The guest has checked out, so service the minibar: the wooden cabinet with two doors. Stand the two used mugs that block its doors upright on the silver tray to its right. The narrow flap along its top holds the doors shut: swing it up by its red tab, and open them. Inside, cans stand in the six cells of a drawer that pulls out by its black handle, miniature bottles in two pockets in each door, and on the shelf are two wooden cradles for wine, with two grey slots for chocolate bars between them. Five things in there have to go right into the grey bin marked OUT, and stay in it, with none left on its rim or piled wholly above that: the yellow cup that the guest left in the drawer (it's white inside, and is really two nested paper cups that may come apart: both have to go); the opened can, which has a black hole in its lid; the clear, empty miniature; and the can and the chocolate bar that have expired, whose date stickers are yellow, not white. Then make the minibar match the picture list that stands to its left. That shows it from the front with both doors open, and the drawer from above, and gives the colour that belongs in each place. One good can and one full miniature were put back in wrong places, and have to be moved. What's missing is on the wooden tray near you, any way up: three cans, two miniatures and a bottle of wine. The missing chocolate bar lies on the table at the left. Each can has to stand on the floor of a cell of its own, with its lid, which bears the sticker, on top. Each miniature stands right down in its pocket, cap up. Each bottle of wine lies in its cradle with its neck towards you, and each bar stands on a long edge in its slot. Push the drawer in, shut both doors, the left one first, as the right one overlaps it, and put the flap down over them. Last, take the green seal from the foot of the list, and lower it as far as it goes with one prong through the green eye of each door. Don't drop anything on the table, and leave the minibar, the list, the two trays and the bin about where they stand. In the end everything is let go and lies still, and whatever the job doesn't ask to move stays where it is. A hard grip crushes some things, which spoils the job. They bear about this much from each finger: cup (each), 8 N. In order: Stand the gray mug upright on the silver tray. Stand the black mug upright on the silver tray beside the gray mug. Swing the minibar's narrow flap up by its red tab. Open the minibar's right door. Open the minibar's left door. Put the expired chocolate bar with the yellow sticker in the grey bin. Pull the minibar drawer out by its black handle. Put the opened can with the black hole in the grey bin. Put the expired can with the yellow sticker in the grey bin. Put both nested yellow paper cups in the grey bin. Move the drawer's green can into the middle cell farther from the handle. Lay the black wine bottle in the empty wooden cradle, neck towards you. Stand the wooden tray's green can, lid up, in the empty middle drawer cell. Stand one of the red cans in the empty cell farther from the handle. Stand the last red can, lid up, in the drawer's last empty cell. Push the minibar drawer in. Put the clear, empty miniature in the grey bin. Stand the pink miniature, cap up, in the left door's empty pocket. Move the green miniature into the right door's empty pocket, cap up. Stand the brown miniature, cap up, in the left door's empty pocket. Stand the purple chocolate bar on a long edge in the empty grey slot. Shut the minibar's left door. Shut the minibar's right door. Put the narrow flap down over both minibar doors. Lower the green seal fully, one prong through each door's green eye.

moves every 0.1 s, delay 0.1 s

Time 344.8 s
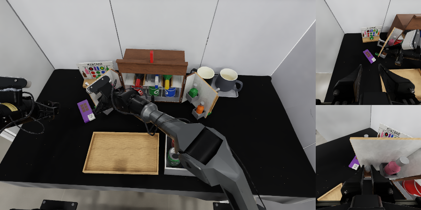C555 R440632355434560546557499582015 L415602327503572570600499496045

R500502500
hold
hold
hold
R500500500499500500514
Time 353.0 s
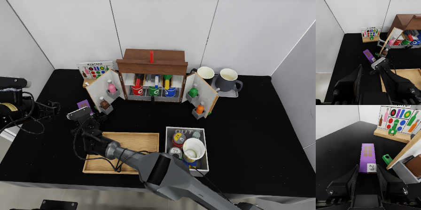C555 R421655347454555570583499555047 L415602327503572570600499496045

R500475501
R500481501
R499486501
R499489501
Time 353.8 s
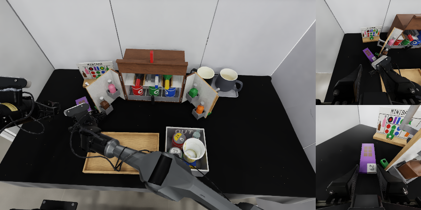C555 R422650347455554571584499555047 L415602327503572570600499496045

R499496500
R500498500
hold
hold
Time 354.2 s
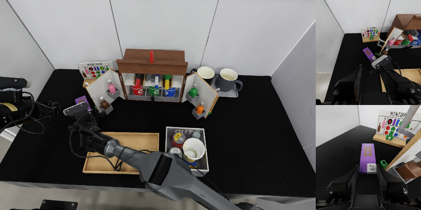C555 R421648347454554571584498555047 L415602327503572570600499496045

hold
hold
hold
hold
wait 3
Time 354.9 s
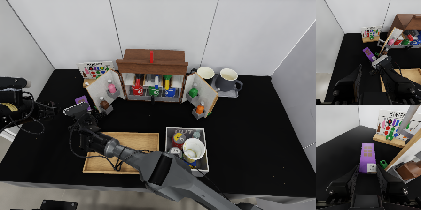C555 R422648347455554571584498555047 L415602327503572570600499496045

hold
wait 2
R499499499496502506490
R498498500493505511490
R498497500489507516490
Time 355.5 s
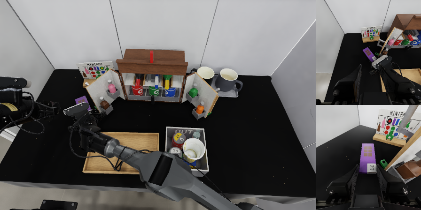C555 R422649347454554571584499555047 L415602327503572570600499496045

R499496501487509518490
R499495501485509520490
R498494501485509520490
R498492499484507520490
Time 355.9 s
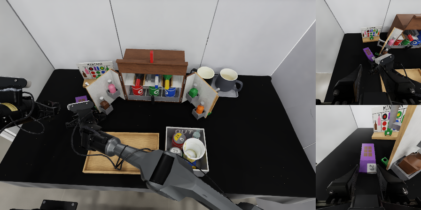C555 R421647346451553569587520546047 L415602327503572570600499496045

R498491497484506520490
R503492487484500517490
R507492478484495514490
R515490471488490511490
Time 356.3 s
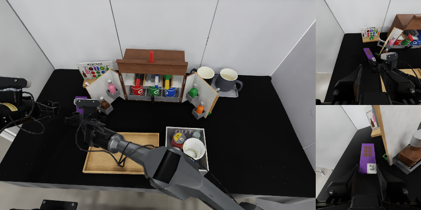C555 R421645344443554563582547534047 L415602327503572570600499496045

R520487468492487508490
R521485470495487507490
R522475470496489512490
R524465469495491518490
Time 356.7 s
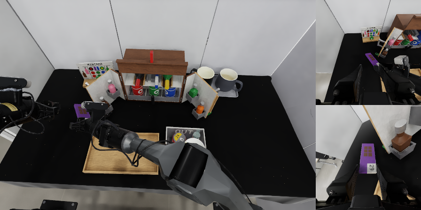C555 R427640333431554549572557539047 L415602327503572570600499496045

R526461472494494522490
R525459477494498525490
R525463484493502525490
R526466490493504525490
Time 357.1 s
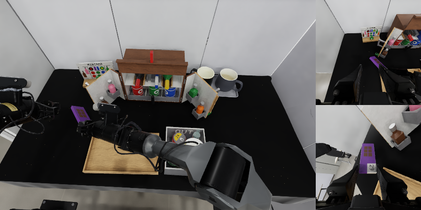C555 R435628323418540541555575538047 L415602327503572570600499496045

R527469496493507524490
R529470500493508524490
R531472506493511524490
R533473511493512523490
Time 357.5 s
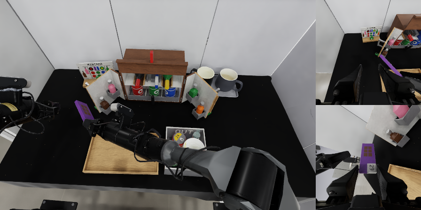C555 R444618319413521544536589529047 L415602327503572570600499496045

R536476516493514523490
R539478519494516522490
R541482522495517520490
R543485524495517519490
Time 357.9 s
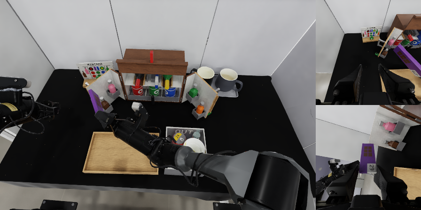C555 R455611322417505556518597519047 L415602327503572570600499496045

R533490520497513514490
R533495520497513512490
R536498521497515511490
R529499518498512509490
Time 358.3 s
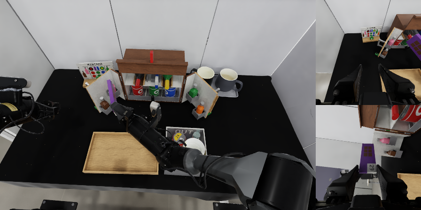C555 R466608328426495567505599513047 L415602327503572570600499496045

R528502519497512507490
R527505518497511506490
R529510519497512505490
R530513520496512504490
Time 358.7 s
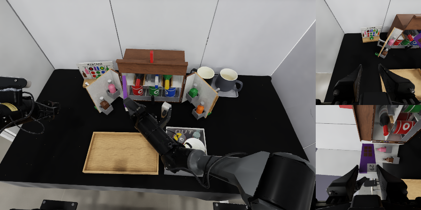C555 R475608333435492576499600510047 L415602327503572570600499496045

R526516520496511502490
R522521520495510500490
R515518515497507500490
R513518513497507499490
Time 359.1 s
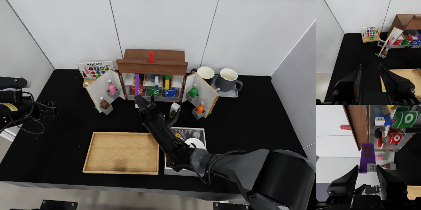C555 R482611338443493582497600506047 L415602327503572570600499496045

R513518512497506499490
R513517513497506499490
R511515511498505499490
R509513511499505498490
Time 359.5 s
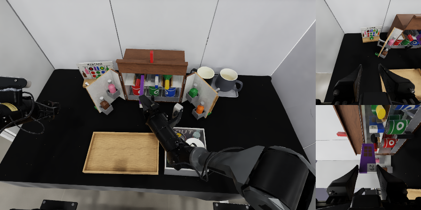C555 R485615340447496584498600504047 L415602327503572570600499496045

R507512510499504498490
R507512511499504498490
R506510512500504498490
R506510512501504498490
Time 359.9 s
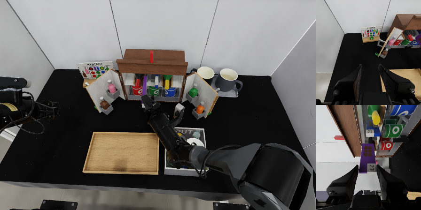C555 R487618342449498586499600502047 L415602327503572570600499496045

R504507511501503498490
R503504509501502499490
R502501507
R500502506
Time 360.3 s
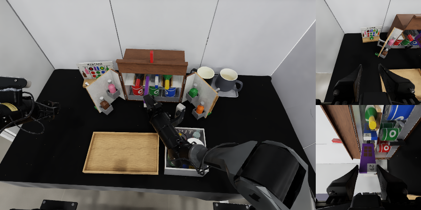C555 R489619344450499587500600502047 L415602327503572570600499496045

R500502505
R500502505
R500501504
R500500502
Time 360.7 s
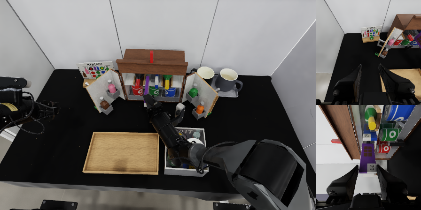C555 R488620345450499587500600502047 L415602327503572570600499496045

hold
hold
hold
hold
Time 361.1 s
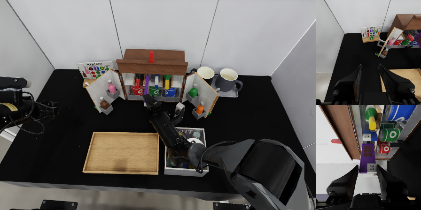C555 R488620345450498587501600502047 L415602327503572570600499496045

R500500509500502500490
R500500518501503499490
R501501525
R502503528
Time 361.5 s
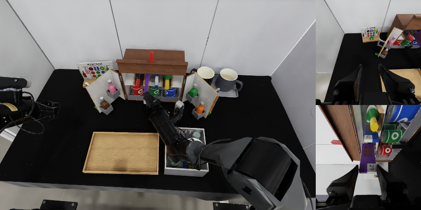C555 R488619349452497588501600504047 L415602327503572570600499496045

R501504528
R500504527
R500504518
R500504516
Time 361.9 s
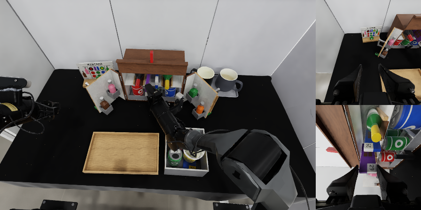C555 R489619357454496589502600505047 L415602327503572570600499496045

R500504515
R500504515
R499503512
R499504510
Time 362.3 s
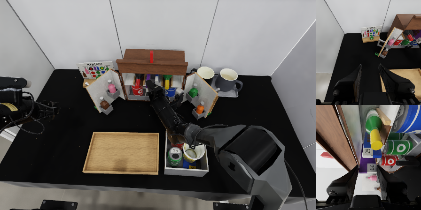C555 R490620363453496588502600505047 L415602327503572570600499496045

R499504509
R500504508
R499504508
R499504508
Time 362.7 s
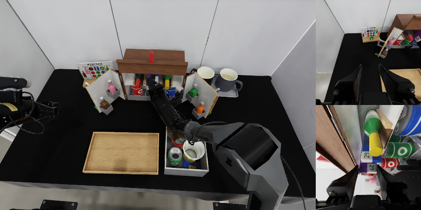C555 R490620366453497588502600505047 L415602327503572570600499496045

R499503506
R499503503
R499502501
R499502500
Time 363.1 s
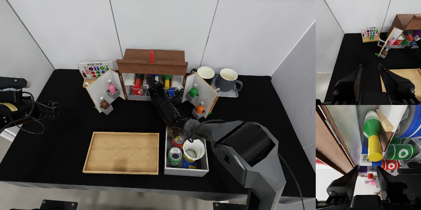C555 R490621368453497588502600505047 L415602327503572570600499496045

R499502500
R499502499
R499502499
hold
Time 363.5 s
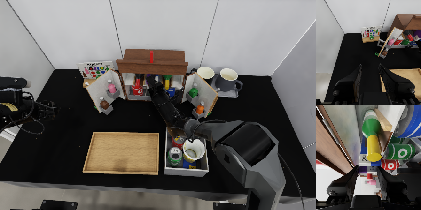C555 R490621368453498588502600503047 L415602327503572570600499496045

hold
hold
hold
R500499500500500500514 L491496509504498503500
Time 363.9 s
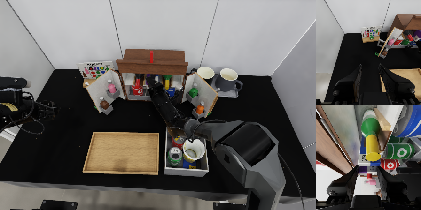C555 R490621368453498588502600503047 L415602327503572570600499496045

L482492518508495506500
R500500500500500500519 L474485526513493508500
R500500500500500500511 L470481530516492510500
R500500500500500500505 L476483524513494508500
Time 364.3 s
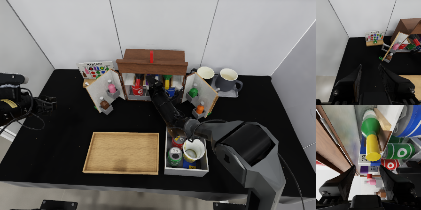C555 R490621368453498588502600503066 L410600332496566575600505501045

R501501493499498495500 L478482525514496508495
R502502485497496489500 L478480527516497509495
R503503485497496489500 L482482523513498508500
R506501484497496487500 L484481525514500509500
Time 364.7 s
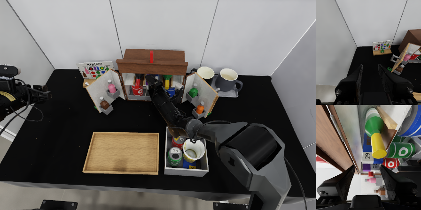C555 R489620366451501587506600503069 L403594341487552584599513507040

R508496483498496486500 L485480528516501510500
R511487482500496486500 L489478533519505511495
R513481483502497487500 L495479535519509511495
R519478486503499487500 L504488533515514510494
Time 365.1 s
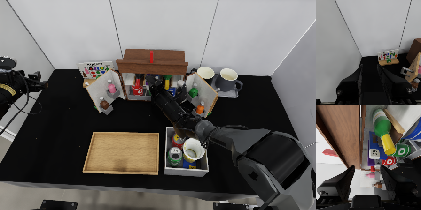C555 R492615361447507585517598503069 L398588350484534593597523509037

R524477489504500486500 L511497531513517508500
R532481494503503484500 L515507525508518506495
R538487499502506483500 L519514519503519503500
R538492501501507484500 L518518513500517502500
